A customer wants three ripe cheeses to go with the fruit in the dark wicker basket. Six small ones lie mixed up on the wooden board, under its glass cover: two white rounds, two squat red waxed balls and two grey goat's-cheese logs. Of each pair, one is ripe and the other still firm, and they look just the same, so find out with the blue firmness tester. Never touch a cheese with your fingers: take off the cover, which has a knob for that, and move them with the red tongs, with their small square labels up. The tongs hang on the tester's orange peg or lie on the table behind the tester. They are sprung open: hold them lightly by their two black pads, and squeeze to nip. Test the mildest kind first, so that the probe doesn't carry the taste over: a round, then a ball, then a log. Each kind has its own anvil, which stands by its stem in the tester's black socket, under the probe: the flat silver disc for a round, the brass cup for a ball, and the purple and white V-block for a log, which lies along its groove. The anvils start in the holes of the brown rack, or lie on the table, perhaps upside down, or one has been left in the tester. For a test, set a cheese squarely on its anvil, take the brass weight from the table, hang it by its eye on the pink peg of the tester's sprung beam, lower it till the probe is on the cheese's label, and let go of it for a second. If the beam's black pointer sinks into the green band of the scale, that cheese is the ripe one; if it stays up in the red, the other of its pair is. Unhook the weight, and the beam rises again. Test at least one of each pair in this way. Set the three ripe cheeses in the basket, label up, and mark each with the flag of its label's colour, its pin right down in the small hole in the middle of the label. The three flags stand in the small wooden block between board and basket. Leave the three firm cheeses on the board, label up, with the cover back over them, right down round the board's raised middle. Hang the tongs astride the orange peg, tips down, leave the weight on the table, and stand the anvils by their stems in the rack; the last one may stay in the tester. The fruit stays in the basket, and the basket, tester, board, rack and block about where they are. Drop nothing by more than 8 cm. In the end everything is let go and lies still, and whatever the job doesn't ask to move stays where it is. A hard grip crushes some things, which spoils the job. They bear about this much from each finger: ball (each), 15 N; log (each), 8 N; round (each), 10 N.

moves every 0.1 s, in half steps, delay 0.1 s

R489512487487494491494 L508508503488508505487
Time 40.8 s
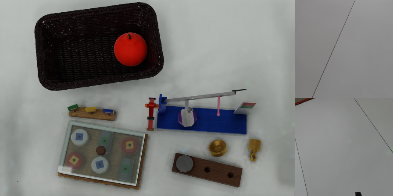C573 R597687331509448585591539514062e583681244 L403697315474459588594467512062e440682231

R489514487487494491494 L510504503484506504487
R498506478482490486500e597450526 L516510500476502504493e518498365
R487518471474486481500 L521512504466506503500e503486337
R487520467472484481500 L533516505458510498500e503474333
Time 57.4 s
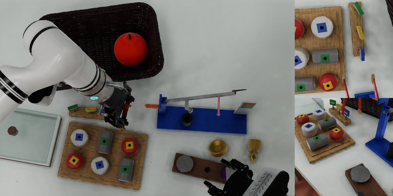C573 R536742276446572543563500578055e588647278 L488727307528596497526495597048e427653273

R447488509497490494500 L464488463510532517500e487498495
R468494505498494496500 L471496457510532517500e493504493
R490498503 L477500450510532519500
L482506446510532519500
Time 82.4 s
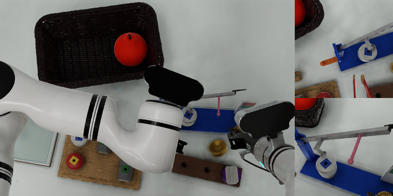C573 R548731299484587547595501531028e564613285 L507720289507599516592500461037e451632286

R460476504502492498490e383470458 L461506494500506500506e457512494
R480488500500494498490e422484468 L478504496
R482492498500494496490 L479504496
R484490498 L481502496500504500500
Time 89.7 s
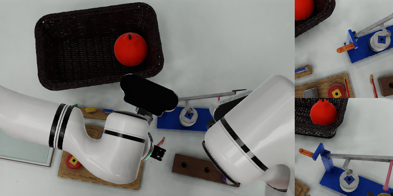C573 R539726301482586547594501534028e527610269 L500723288508598517591500459046e443635285

R562542480500504498490 L559510510506488497500
R560544478 L557510510504488498500
R558544480498504498490 L556508512504488500500
R556544478e569552541 L556508514504488500500
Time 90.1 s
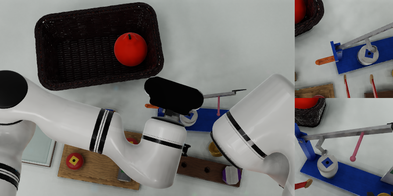C573 R551734298484586548595500532028e532624274 L512726290507597521595500469046e455638285

R556542480498504500490e583546542 L543512528504494500500
R563538486498510502490 L531514543
R561538484500506500490 L516510539
R556540482500504500490 L510506523
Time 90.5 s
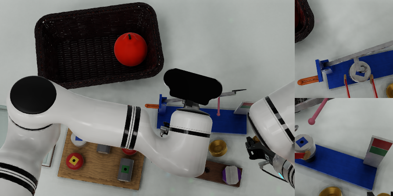C573 R563742295486586548595499530028e546634281 L519728297506597524596501472046e463639284

R544550481e575542510 L507502509500498498487
R535558484e575538506 L504500502500498498487
R526548495498506502490 L502498500500500500490
R512540495 L502498500500500500491
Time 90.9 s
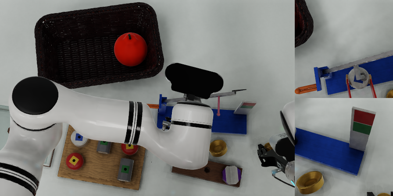C573 R571752293486586548596500529028e558643282 L520729299507597524596500473044e463639283

R502520496500500500525 L502498500500500500491
R501508494500500498525e510502501
R500502496500500500520e510496503
R504500500500502500505
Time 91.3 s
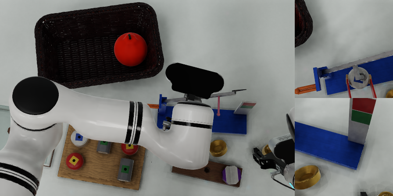C573 R571756292486586548596500528049e561646281 L521729299507597524596500473043e463639283

hold
hold
hold
R505474485 L500490498
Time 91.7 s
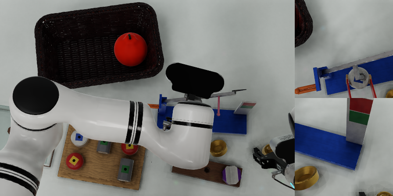C573 R572756292486586549596500528051e561646281 L521729299507597524596500473043e463639284

R509448473 L498482496
R510446479 L498480498
R505444489 L495484488
R503444494e514462515 L494488479
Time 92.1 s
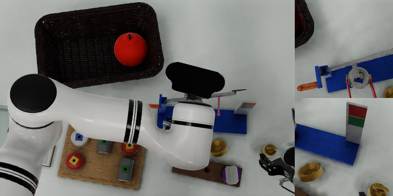C573 R573747287486587548596500528051e562643283 L520726298506597523596500473043e463638284

R502450500e515462513 L494490479
R502460500 L492492485
R500478502 L495496492
R500492504 L495490494
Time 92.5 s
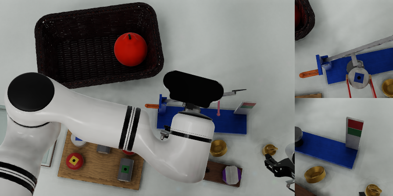C573 R573738286486587548596500528051e564637284 L519724293507597523596500473043e463637284

R500498504 L495486490
L497484490
L497486492
L497488494
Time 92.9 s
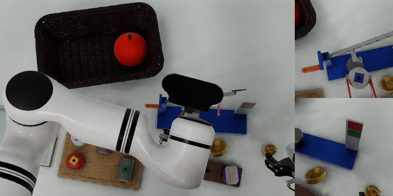C573 R573738286486587548596500528051e564637285 L519722291507597523596500473043e462636285

L497490494
L497490494
L497490494
L498492496
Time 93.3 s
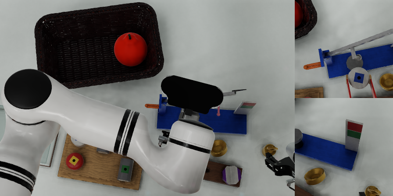C573 R573738286486586548596500528051e564637285 L518720290507597523596500473043e462635285

L498496498
hold
hold
hold
